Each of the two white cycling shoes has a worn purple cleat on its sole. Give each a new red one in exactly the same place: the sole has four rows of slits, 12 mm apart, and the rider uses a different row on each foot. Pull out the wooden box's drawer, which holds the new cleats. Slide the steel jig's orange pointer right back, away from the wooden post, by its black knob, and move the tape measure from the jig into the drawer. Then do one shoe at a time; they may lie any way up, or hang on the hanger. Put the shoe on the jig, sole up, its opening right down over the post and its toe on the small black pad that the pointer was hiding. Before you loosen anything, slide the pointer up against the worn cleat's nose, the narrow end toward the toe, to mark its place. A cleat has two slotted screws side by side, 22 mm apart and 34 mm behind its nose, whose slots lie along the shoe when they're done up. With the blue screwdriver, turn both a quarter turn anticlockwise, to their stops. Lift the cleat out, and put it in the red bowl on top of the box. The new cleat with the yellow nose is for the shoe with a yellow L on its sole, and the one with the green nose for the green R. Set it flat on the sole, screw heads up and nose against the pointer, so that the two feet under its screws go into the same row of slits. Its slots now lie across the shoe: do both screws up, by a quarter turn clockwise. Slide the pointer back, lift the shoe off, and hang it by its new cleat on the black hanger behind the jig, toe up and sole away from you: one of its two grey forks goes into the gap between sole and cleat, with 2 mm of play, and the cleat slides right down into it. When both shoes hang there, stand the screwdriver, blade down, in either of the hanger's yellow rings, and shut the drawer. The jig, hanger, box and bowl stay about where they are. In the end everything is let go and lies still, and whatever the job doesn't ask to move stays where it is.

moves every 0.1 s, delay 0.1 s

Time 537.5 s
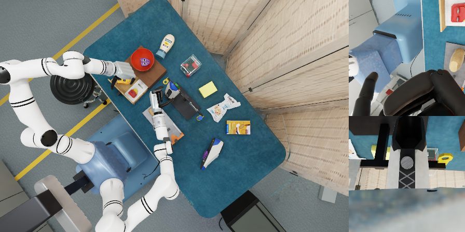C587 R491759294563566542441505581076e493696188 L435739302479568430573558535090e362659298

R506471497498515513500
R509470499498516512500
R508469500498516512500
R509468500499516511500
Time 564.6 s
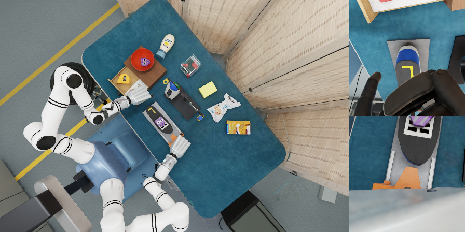C587 R501783228465589530566500576050e504697157 L457775287521589460583506555081e399683299

L491497509497501500500
L493499506497501499500
L494499505
L494499506498501500500
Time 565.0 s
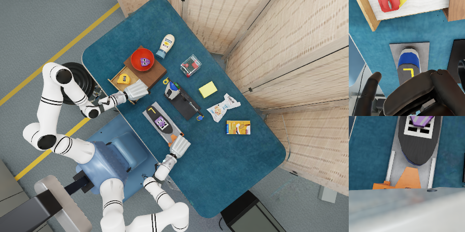C587 R501783228465589530566500576050e504697157 L454773291521587456584507554081e392679302

L495498506
L495499507499501500500
L497499505
L497500503
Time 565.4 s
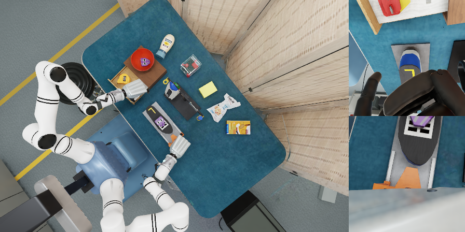C587 R501783228465589530566500575050e504697157 L452773293521586454585507553081e388677303

hold
hold
hold
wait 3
R501500500500500500460
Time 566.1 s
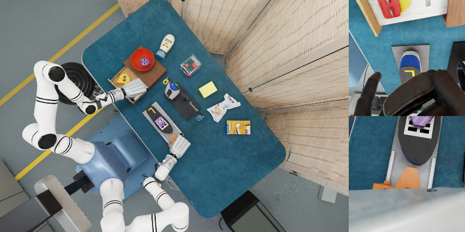C587 R501783228465588530566500575050e504697157 L452773294521587454585507553081e387677303

R501500500500500500460
R500500500500500500481
R500500500500499500486
R500500500500500500486
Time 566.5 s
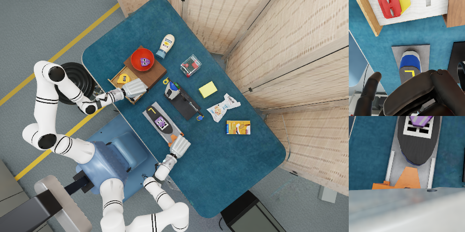C587 R502783228465588531566500575018e504697157 L452773293521586454585507553081e387677303

R500500500500500500486
R493500507
R487500515
R483500519
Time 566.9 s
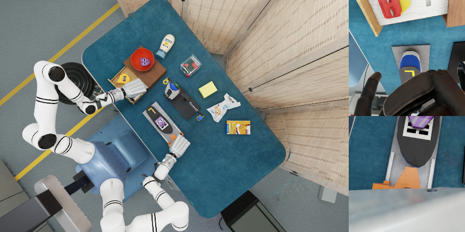C587 R500783230465589530566500575018e503698159 L452773293521586454585507553081e387677303

R483500519
R489500512
R490500511
R489500512
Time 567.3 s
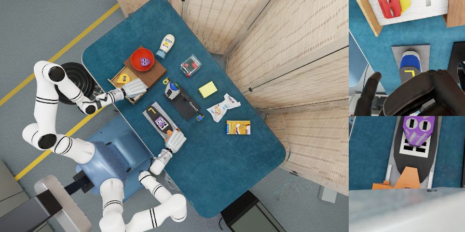C587 R496783236465589530566500575018e502701166 L452773293521586454585507553081e387677303

R489500512
R493500508
R494500507
R493500507
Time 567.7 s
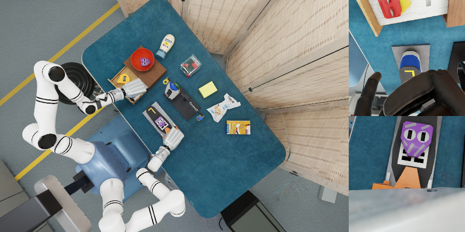C587 R493783239465589531566500575018e501703169 L452773293521586454585507553081e387677303

R493500507
R494500507
R495500505
R495500504
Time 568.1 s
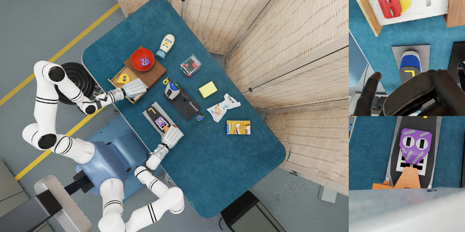C587 R491783242465589531566500575018e500704172 L452773293521586454585507553081e387677303

R495500505
R496500504
R497500502
R498500501
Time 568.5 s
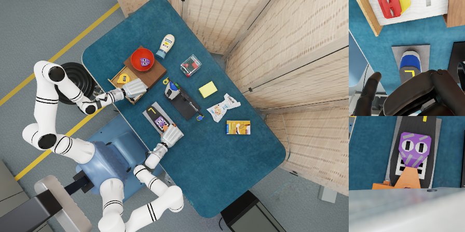C587 R490783243465589531566500575018e499704173 L452773293521586454585507553081e387677303

R498500501
R498500501
R498500501
R498500501
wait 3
R499500501500499501530
R499500501500499501530
R508482504499500499519
R522462505499501497506
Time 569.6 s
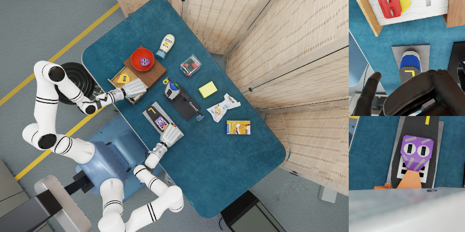C587 R489783243464588529565502576034e499702173 L452773293521586454585507553081e387677303

R536457513499500495500
R546465514496500494500
R552467516496501494500
R553466517496502494500
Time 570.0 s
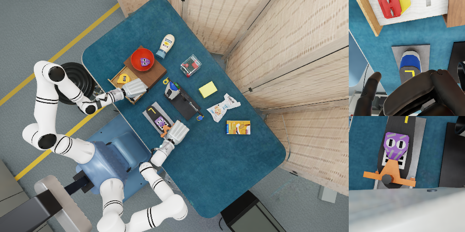C587 R502769248469592525565501576035e501687172 L452773293521586454585507553081e387677303

R546474515496501494500
R539482514496501494500
R536488513495501495500
R536493514494501494500
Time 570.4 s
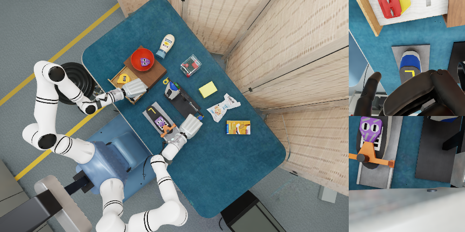C587 R519761253476595518565502576035e500676173 L452773293521586454585507553081e387677303

R536497515494501493500
R531501514494501494500
R521502510496501496500
R515506506498501497500
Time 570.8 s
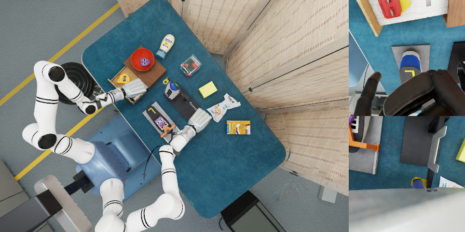C587 R532760259485598510566503575035e497675179 L452773293521586454585507553082e387677303

R511512503498500498500
R509513502498500498500
R506507501
R504506499
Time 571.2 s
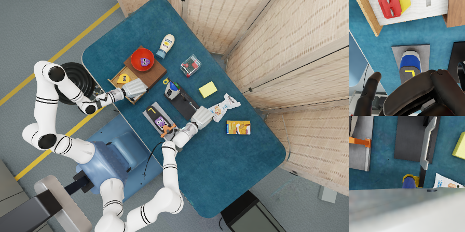C587 R535763261487599508566503575035e496678183 L452773293521586454585507553082e387677303

R503507499
R503508498
R503508498
R503507498
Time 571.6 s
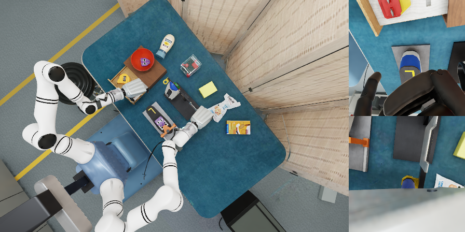C587 R535766261487599507566503575035e496680183 L452773293521586454585507553082e387677303

R503508497
R504505497
R504502497
R504500498
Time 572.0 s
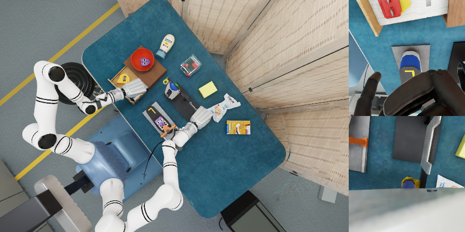C587 R535769261487599507566503575035e496682184 L452773293521586454585507553082e387677303

R503500498
R503499498
R503499498
R503500499
R502499499
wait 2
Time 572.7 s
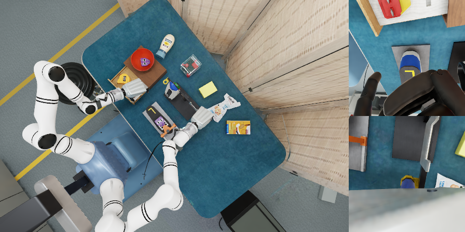C587 R536769261488599507566503575035e496683184 L452773293521586454585507553082e387677303

hold
hold
R500500500500500500460
R500500500500500500460
R500500500500500500483
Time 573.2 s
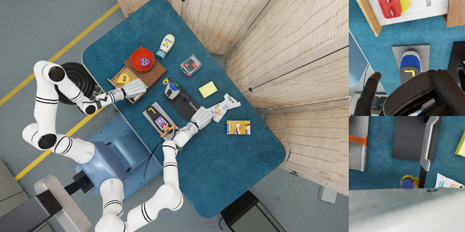C587 R536768261488599507566503575021e496682183 L452773293521586454585507553082e387677303

R500500500500500500483
R500500500500500500483
R500485500
R500469500
R500459502
R498459502501500501490
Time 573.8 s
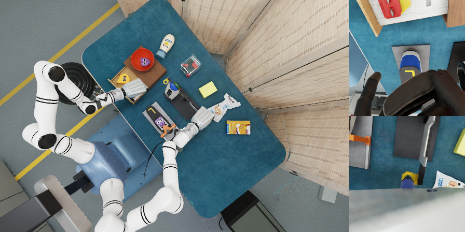C587 R536761260488599507566503575021e496677182 L452773293521586454585507553082e387677303

R483475501501501505490
R469489500502502508490
R460498499502502510490
R476497499502501506490
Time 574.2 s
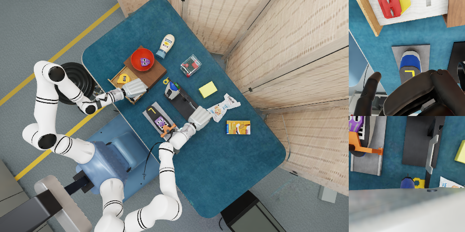C587 R528753260480598509567507573021e494668181 L452773293521586454585507553082e387677303

R478499499502501505490
R471502496502502507490
R462505496502502509490
R476502498502501505490
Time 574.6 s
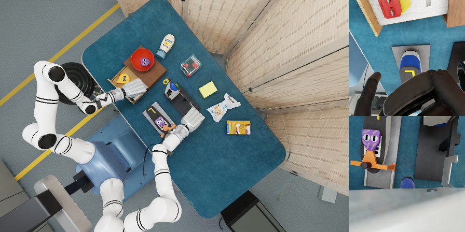C587 R516754259471595512569512572021e494666180 L452773293521586454585507553082e387677303

R477503497502501504490
R471505495503502506490
R463508494502501508490
R475506496501500505490
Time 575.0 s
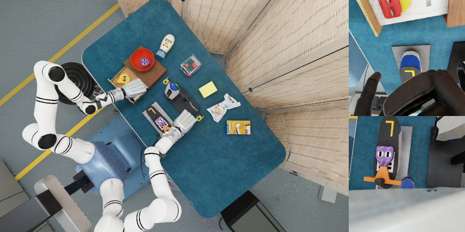C587 R505755257463591517570515570021e494666180 L452773293521586454585507553082e387677303

R478506497501501505490
R477505497502502505490
R474506496502501505490
R479505497501501504490
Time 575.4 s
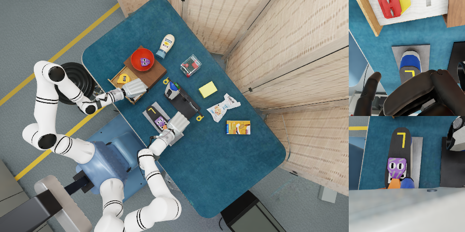C587 R496758256457588521570518569021e494667181 L452773293521586454585507553082e387677303

R483504498501501504490
R489502499
R493505499
R495507500
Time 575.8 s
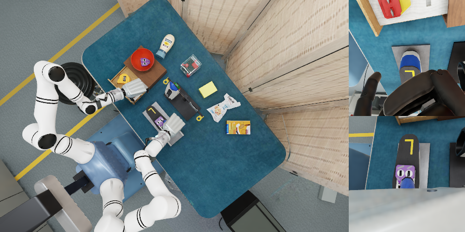C587 R491759255454586522570520568021e494668182 L452773293521586454585507553082e387677303

R495508499
R496508499500500501490
R496508500
R496508500
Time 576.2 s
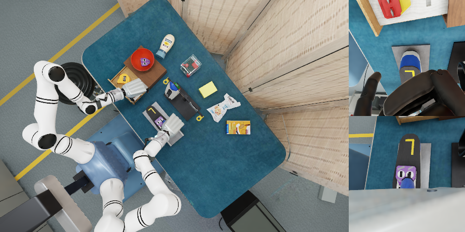C587 R489761255453585523570521568021e494670183 L452773293521586454585507553082e387677303

R497505500
R499503500
hold
hold
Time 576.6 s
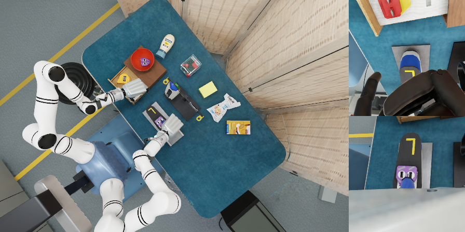C587 R489763254453585522570521568021e493671184 L452773293521586454585507553082e387677303

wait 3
Re494488504
Re485477509
R501498501e479472512
R502498500e476472513
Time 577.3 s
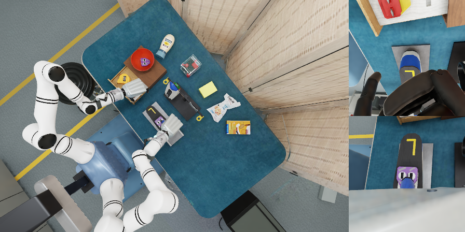C587 R488764255452585523570521568021e490668187 L452773293521586454585507553082e387677303

R502499500e472473514
R502498500e475477512
R502497500
R503497500
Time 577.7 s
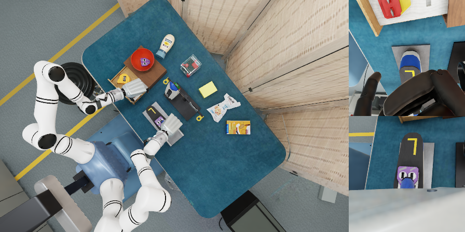C587 R488764255453586521570521569021e484661191 L452773293521586454585507553082e387677303

R502499500
hold
hold
hold
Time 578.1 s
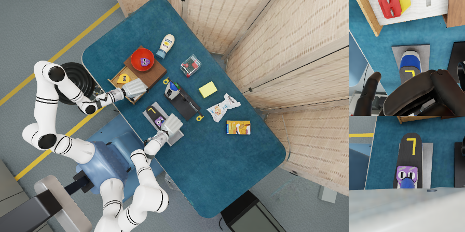C587 R488764254453585522570521568021e482660192 L452773293521586454585507553082e387677303

hold
hold
hold
hold
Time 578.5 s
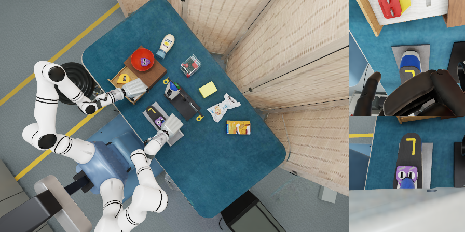C587 R488763254453585522570521568021e481659192 L452773293521586454585507553082e387677303

R498499502500498497490
R495498504500495492490
R492499505499494490490
R491501504498493490490
R489501504496496486490
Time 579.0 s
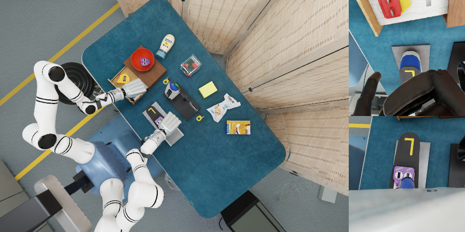C587 R487762257461590520568514572021e477660196 L452773293521586454585507553082e387677303

R486501503495499484490
R487501503497499490490
R490501502497499491490
R492502501496500490490
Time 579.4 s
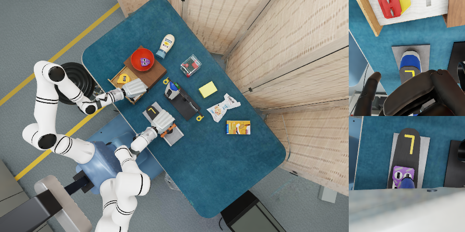C587 R483762258477596514568506573021e466662205 L452773293521586454585507553082e387677303

R489502503497500491490
R492502502497500492490
R495502501498500495490
R497504500
